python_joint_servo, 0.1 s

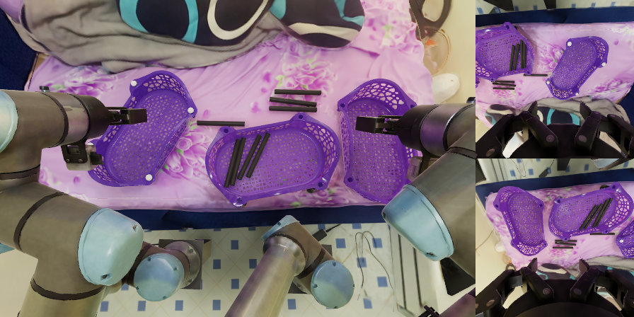R joints 45 -128 111 -95 -71 -40, 368 -283 460, 47 -1 -88, 0 100 -1, 88. L joints 72 -127 113 -104 -83 -15, 375 287 454, 48 -1 -88, -1 100 -2, 88. Camera 149 14 933, 26 2 -96, 3 -100 -1
right.servo_j([0.785, -2.229, 1.930, -1.652, -1.243, -0.705])
right.gripper.move(0.088)
left.servo_j([1.260, -2.209, 1.967, -1.822, -1.447, -0.270])
left.gripper.move(0.088)

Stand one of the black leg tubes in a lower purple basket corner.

left.servo_j([1.252, -2.174, 1.950, -1.810, -1.440, -0.245])
